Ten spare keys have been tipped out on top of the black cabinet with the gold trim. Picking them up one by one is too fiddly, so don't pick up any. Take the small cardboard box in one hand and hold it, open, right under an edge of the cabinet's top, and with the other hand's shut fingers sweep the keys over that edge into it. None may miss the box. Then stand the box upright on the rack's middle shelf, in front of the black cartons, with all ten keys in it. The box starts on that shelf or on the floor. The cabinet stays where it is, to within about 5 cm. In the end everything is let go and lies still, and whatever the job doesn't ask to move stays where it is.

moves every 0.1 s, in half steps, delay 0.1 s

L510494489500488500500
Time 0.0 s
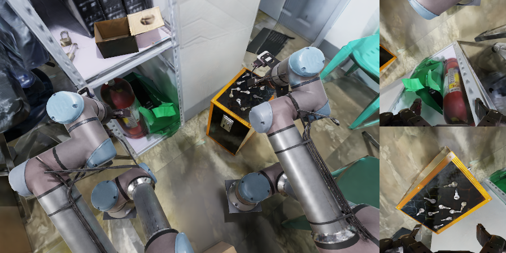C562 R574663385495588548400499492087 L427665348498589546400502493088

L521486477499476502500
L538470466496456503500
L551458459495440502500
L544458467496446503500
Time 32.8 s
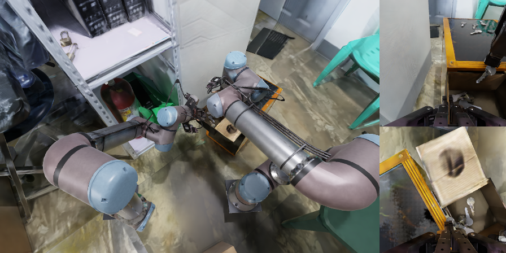C562 R543707387500600500405500469000 L517719388551569552573497432004

R670488598500522500500
R689492606500524500500
R696494609500526500500
R697498610500526500500
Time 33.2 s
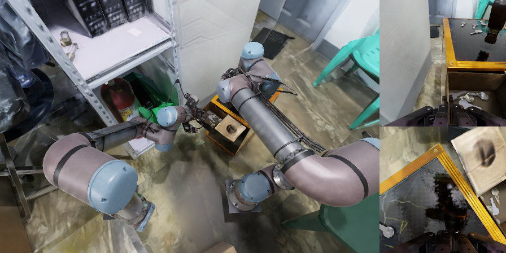C562 R566706400500600500402500480000 L517719388551569552573497432004

R696502609500526500500
R692506607500526500500
R689510606500526500500
R670510594500522500500
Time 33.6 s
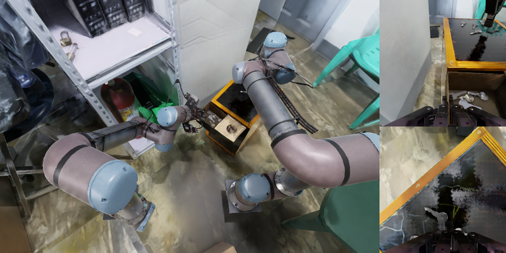C562 R586706411500600500401500490000 L517719388551569552573497432004

R650512583500520500500
R604510557500512500500
R561508534500508500500
R531504518
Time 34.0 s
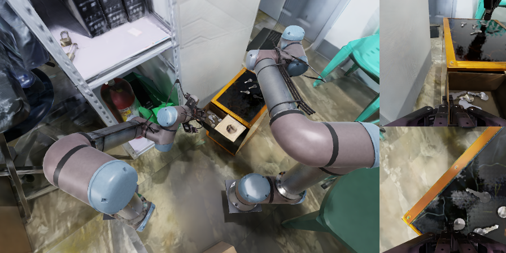C562 R603707420500600500400500497000 L517719388551569552573497432004

R513502509
R504502505
hold
hold
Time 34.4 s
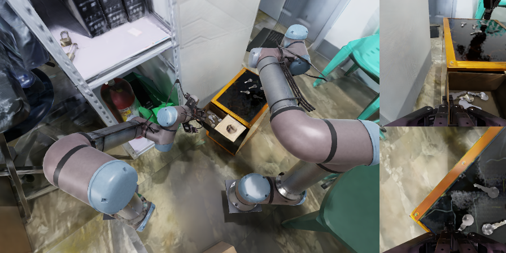C562 R604707421500600500400500498000 L517719388551569552573497432004

hold
R499512506500504500500
R496524512500510500500
R482520509500508500500
R469514504500504500500
R445508498500490500500
R425502492500480500500
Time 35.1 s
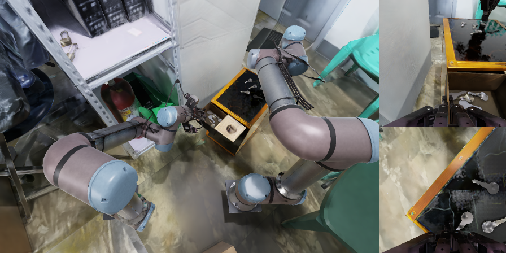C562 R602710422500600500400500501000 L517719388551569552573497432004

R410498487500464500500
R401498482500450500500
R398498476500444500500
R398498471500442500500
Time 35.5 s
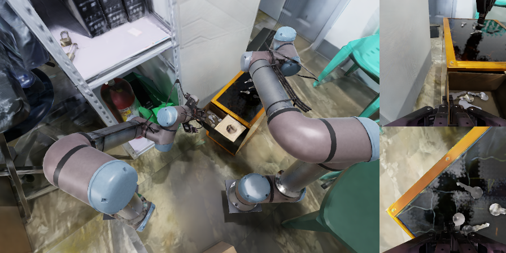C562 R592710421500600500401500485000 L517719388551569552573497432004

R400498463500446500500
R402498458500448500500
R405498453500454500500
R409500450500460500500
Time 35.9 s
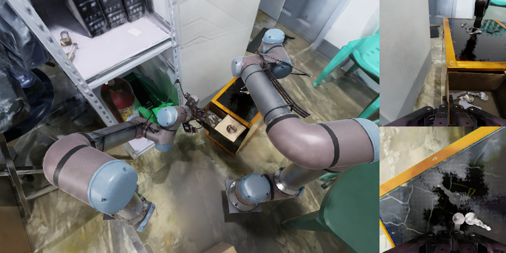C562 R580710417500600500407500463000 L517719388551569552573497432004

R411500446500466500500
R413500443500472500500
R414500439500478500500
R415498438500484500500
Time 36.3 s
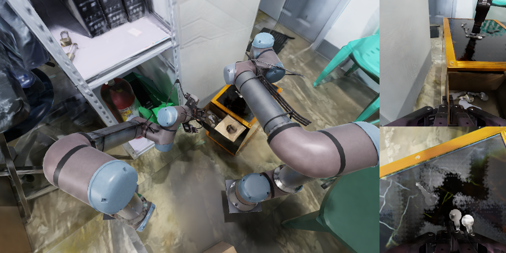C562 R569710411500600500413500451000 L517719388551569552573497432004

R416498436500490500500
R417500434500494500500
R419500435
R419500435500502500500
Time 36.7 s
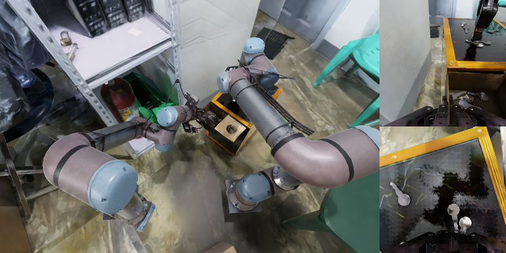C562 R558709402500600500415500447000 L517719388551569552573497432004

R419500435500506500500
R417500434500510500500
R418500437500514500500
R418500437500516500500
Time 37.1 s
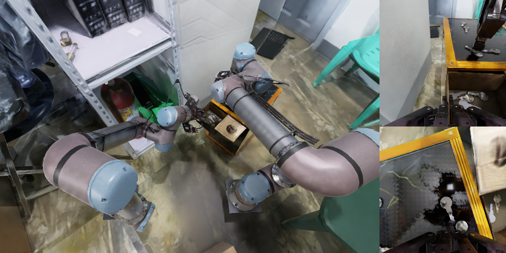C562 R549709396500600500414500449000 L517719388551569552573497432004

R422500441500516500500
R427500446500516500500
R446500461500512500500
R465500472500508500500
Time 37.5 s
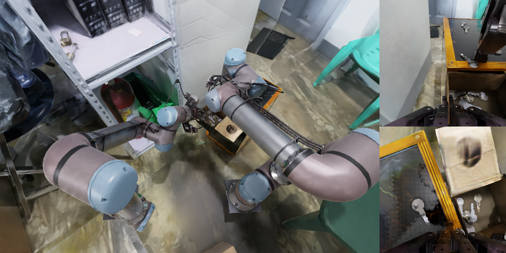C562 R540709390500600500411500455000 L517719388551569552573497432004

R481488485500502500500
R493476492500496500500
R529476531500484500500
R562478566500472500500
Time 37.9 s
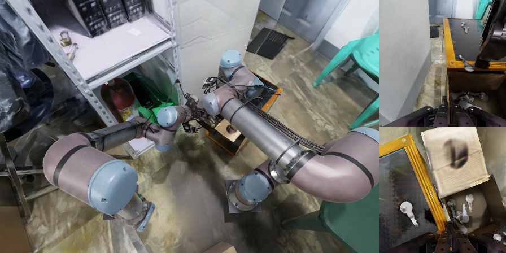C562 R538708388500600500410500455000 L517719388551569552573497432004

R598484606500456500500
R624488633498444499500
R638492647500436500500
R644494652500434500500
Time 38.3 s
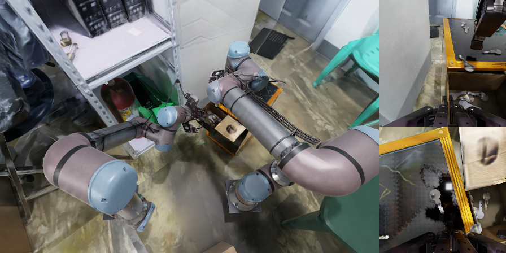C562 R549706401500600500420500439000 L517719388551569552573497432004

R646498653500432500500
R646502653500432500500
R641506649500434500500
R639508645500436500500
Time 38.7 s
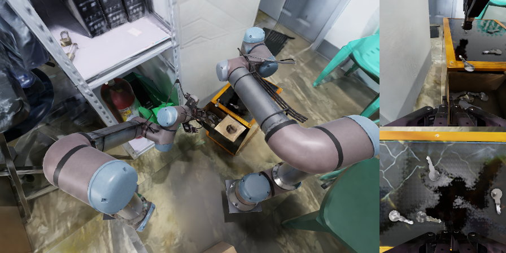C562 R568706422500600500443500418000 L517719388551569552573497432004

R623510628500444500500
R609512611500450500500
R574510575500466500500
R545506544500480500500
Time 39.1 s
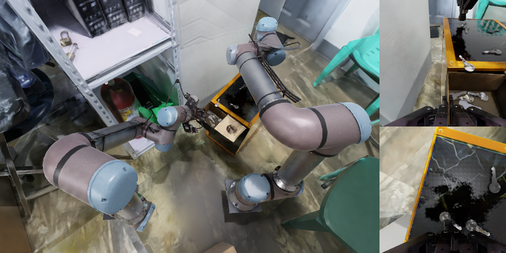C562 R580707435500600500461500408000 L517719388551569552573497432004

R523504521500490500500
R510502507
R504500502
hold
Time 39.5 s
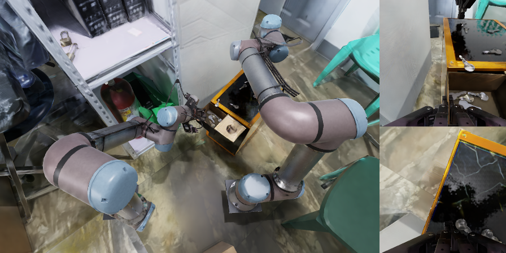C562 R583707438500600500465500407000 L517719388551569552573497432004

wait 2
R499512497498512499500
R497524496498526499500 L500500500498500499497
R490522485500522500500
R484516474500514500500 L500500500497500496497
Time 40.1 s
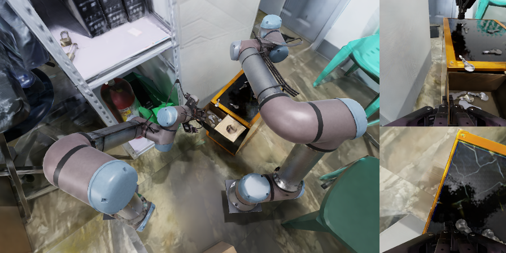C562 R583709437500600500459500409000 L517719388551569551573496432004

R473508457500508500500
R465500438 L499498502497498496497
R456498425500510500500
R449498417500516500500
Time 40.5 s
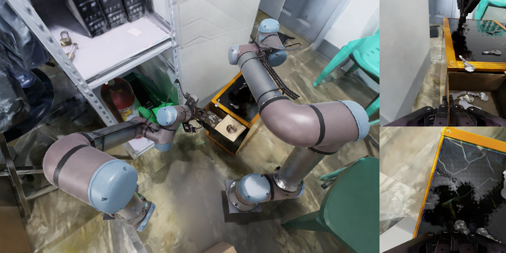C562 R579710431500600500455500410000 L517719388552569551574494433004

R444498414500520500500
R443500416500520500500
R440500417500520500500
R439500418500518500500
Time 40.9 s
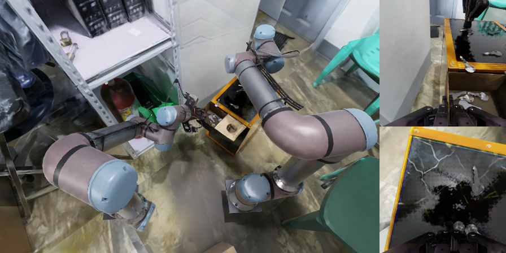C562 R573710422500600499449500414000 L517718388552569551574494433004

R436500419502516501500
R435498421502514501500
R434498423502510501500
R434498423500508500500
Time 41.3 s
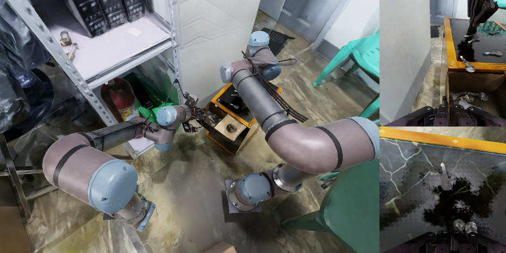C562 R565710411500600500443500418000 L517719388552569551574494433004

R433500424500506500500
R432500424
R432500424
R431500425
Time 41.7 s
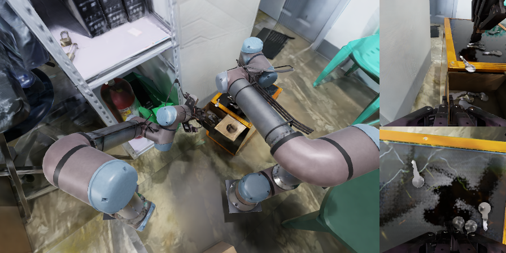C562 R558709404500600500442500419000 L517719388552569551574494433004

R431500425
R431500425500498500500
R433500426500496500500
R433500426500494500500
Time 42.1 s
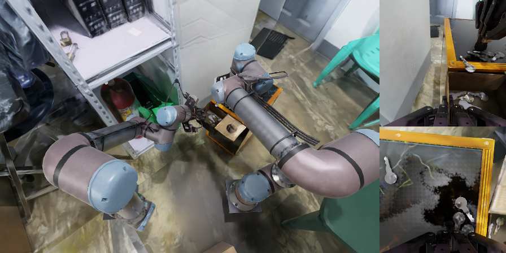C562 R550709395500600500442500419000 L517719388552569551574494433004

R438500429500494500500
R442500434500494500500
R458500451
R474500468
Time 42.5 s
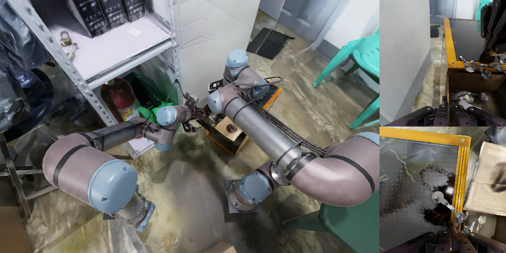C562 R542709387501600500444500417000 L517719388552569551574494433004

R486488484499504502500
R495476493499512502500
R536476512499544502500
R575478528502574501500
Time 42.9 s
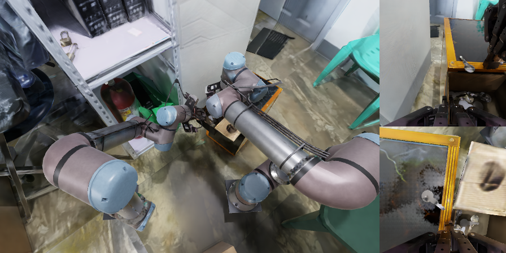C562 R542708386500600499439500421000 L517719388552569551574494433004

R615486542502612501500
R641494554500640500500
R639500553500640500500
R631506548500632500500
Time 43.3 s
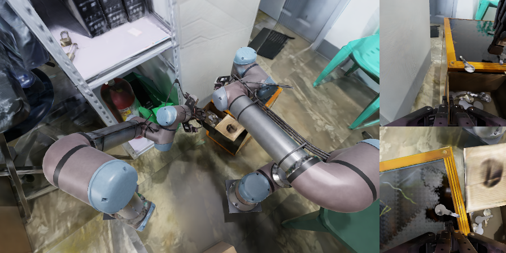C562 R555706390500600500411500454000 L517719388552569551574494433004

R589506533500592500500
R553506519500556500500
R527504509500528500500
R510502503500512500500
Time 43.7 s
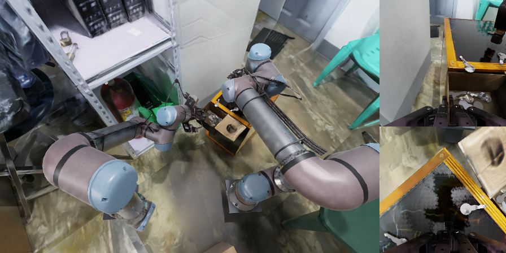C562 R565707394500600500401500489000 L517719388552569551574494433004

hold
hold
hold
hold
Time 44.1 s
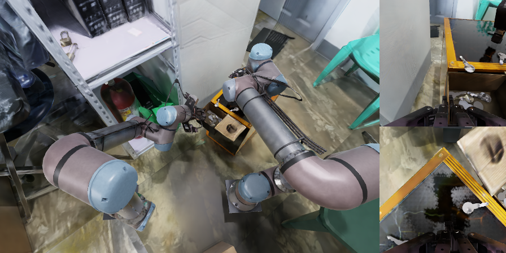C562 R566707394500600499400500491000 L517719388552569551574494433004

R491500461502530501500
R483500421502558501500
R483500421502556501500
R486500432500548500500
R491502457500530500500
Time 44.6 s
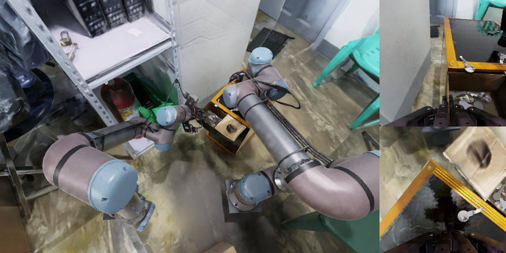C562 R564707386500600500401500512000 L517719388552569551574494433004

R495502475500516500500
R498500487500508500500
R499500493
R500500496
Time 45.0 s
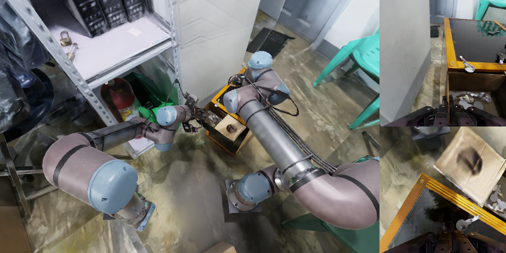C562 R564707384500600500402500518000 L517719388552569551574494433004

hold
R496512498
R496524500
R485520503500504500500
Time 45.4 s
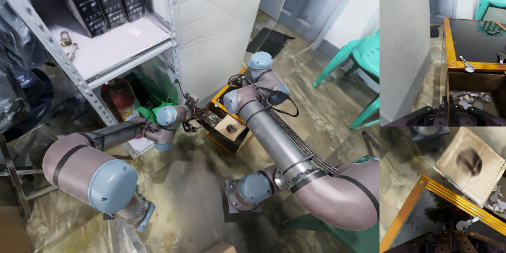C562 R564708384500600500402500518000 L517719388552569551574494433004

R477512506500506500500
R457506509500508500500
R442502512500506500500
R425500515500494500500
